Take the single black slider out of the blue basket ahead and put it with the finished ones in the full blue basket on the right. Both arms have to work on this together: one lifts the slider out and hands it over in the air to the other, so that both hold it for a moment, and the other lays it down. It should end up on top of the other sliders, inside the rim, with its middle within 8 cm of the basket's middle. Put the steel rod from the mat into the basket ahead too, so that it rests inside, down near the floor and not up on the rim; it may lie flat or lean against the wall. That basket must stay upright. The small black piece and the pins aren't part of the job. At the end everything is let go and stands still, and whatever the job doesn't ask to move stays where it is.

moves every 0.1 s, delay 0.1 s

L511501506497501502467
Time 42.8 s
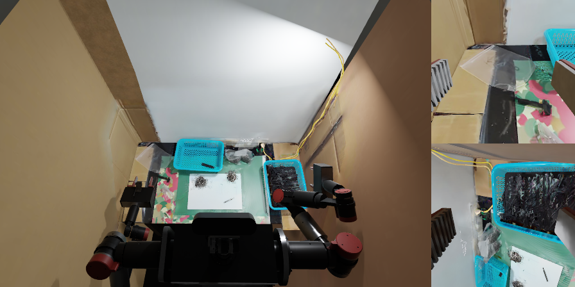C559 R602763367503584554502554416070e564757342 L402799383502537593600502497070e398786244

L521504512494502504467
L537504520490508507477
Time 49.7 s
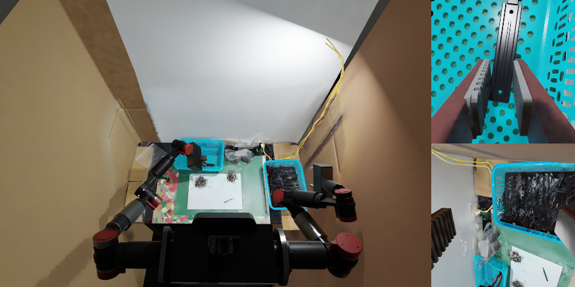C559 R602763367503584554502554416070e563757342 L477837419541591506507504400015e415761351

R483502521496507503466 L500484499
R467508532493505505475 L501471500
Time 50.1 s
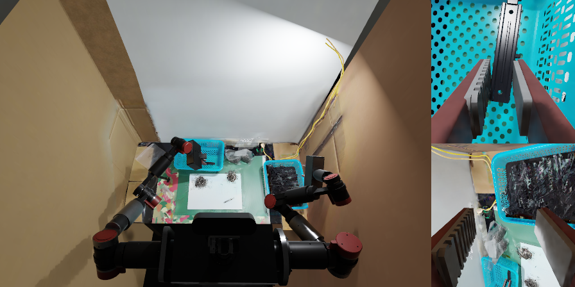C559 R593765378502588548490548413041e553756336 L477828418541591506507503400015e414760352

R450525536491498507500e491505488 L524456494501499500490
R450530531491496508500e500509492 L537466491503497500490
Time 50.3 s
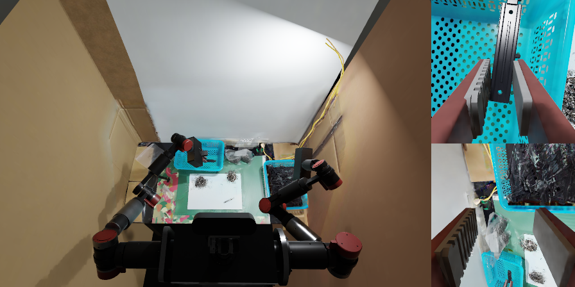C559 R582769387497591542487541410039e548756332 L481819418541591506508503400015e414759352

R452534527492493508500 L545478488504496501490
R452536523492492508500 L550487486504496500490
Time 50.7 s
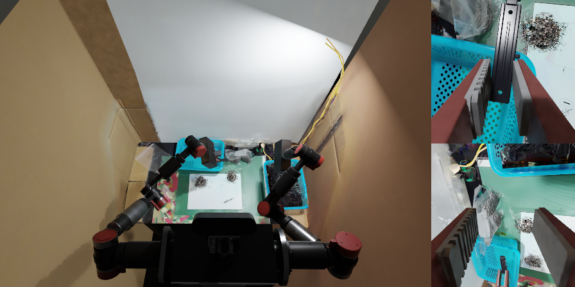C559 R562784398483594529492528404038e547757330 L499810412540591513514508401015e424759351

R452540517491487507500e516507509 L553497486504496500490
R463536512492489506500 L545500488504497500490
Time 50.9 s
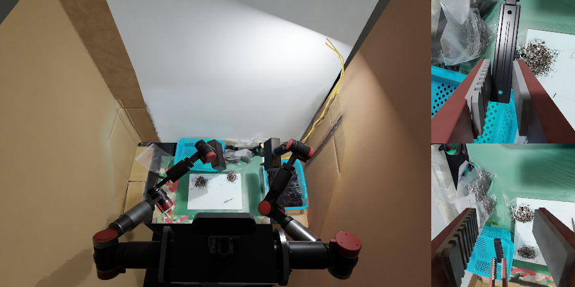C559 R550793402475595521499521402038e548758330 L511809409539590517518511402015e431759349

R468530510493490505500 L538500490503498500490
R478520506495493503500 L526500492
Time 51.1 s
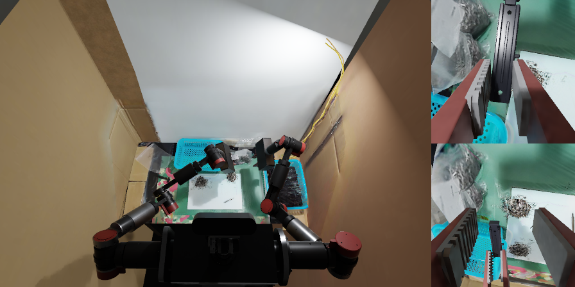C559 R542801404470594512507515401038e550758332 L520809407539590520520514403014e438758347

R487512504497496502500 L518499495501499500490
R494506502e507503503 L508500498
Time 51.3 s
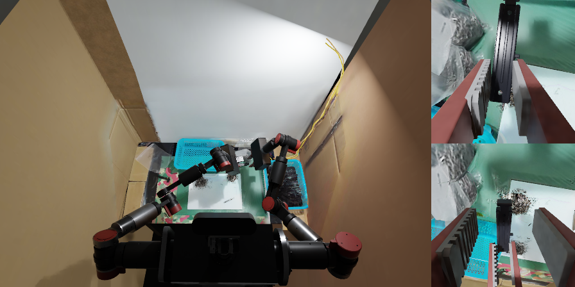C559 R538804405467594508511512401038e552758334 L524810405538590521520514403014e441757346

R498502501e506504501 L502500499
hold
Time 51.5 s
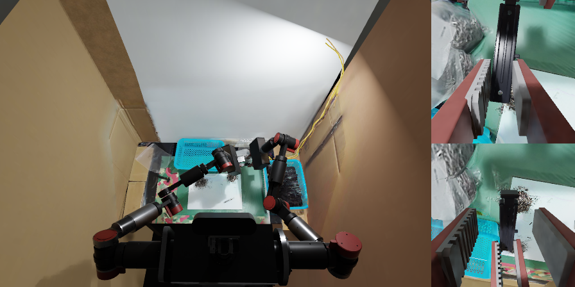C559 R537805406466594507512512401038e553758335 L526809405538590522521515403014e442756346

hold
hold
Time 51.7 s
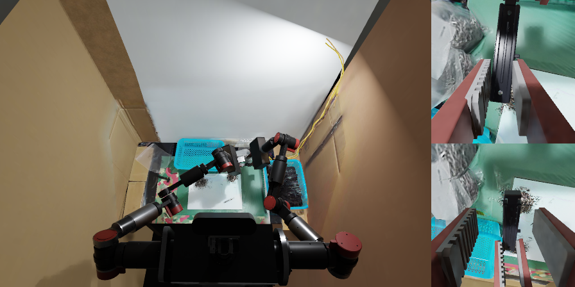C559 R537805406466594508512512401038e553758335 L526809405538590522521515403014e442756346

R499503499500500500491
R498507497500500500491
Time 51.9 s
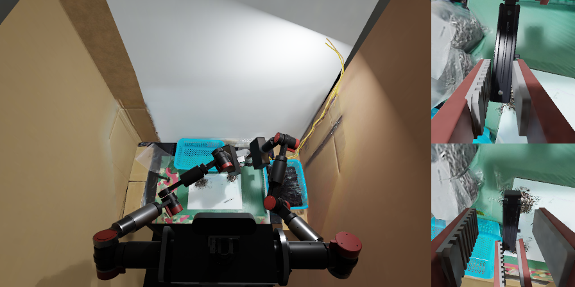C559 R537805406466594508512512401036e553758335 L526809405538590522521515403014e442756346

R496513497500500500495
R494517497
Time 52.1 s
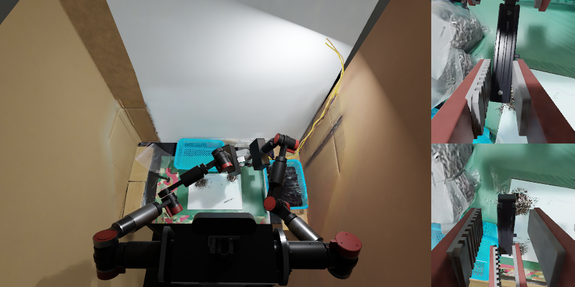C559 R537807406467594507511512401031e553759334 L526809405538590522521515403014e442756346

R495513498
R497507499e505507499
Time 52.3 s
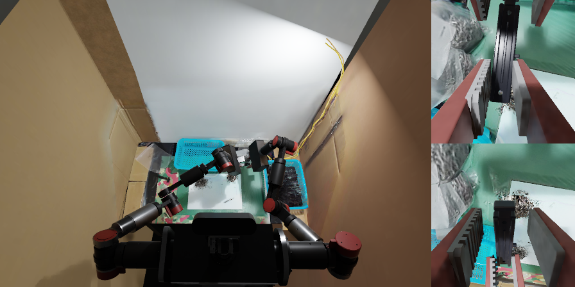C559 R536811405467594508511512401031e553760333 L526809405538590522521515403014e442756346

R499503500500500500481e507506500
R500502500500500500481
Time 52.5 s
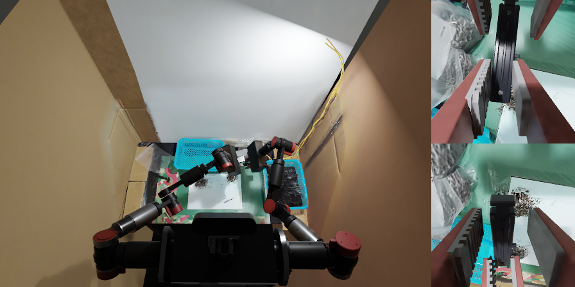C559 R535811405466594508511512401027e554761332 L526809405538590522521515403014e442756346

R500501500500500500488
R499501500500500500495
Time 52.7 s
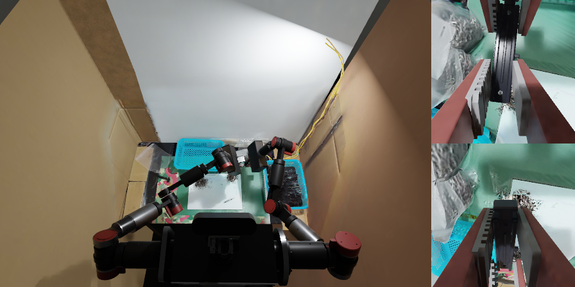C559 R535812406466594508511513401015e554762332 L526810405538590522521515403014e442756346

R500501500500500500494
R500500500500500500494
